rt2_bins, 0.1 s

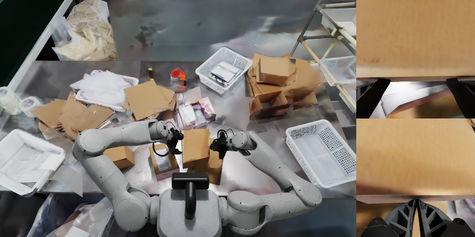R 388 -130 199, 26 55 -80, 96 -8 26, 4. L 394 33 205, 14 -47 -87, -99 -6 -13, 82. Camera -149 24 1281, 56 2 -83, 2 -100 -1

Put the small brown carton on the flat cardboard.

0 127 125 124 128 129 125 242 129 125 124 128 129 123 0
